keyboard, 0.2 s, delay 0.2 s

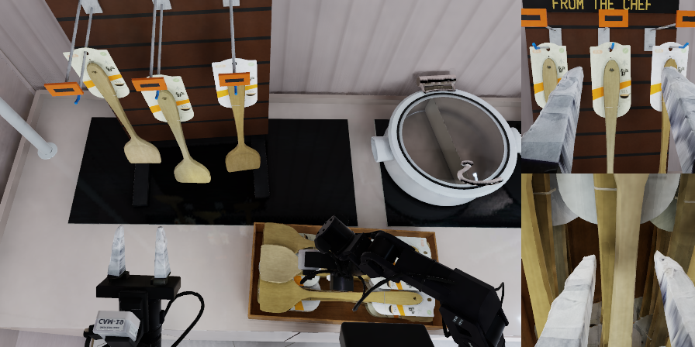R 157 926 185, -22 97 12, 7 -10 99, 41. L -169 536 152, 2 -50 86, 100 0 -3, 50. Camera 1042, 0 91 42, 100 0 0

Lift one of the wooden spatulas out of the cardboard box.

R> x41 L> x1
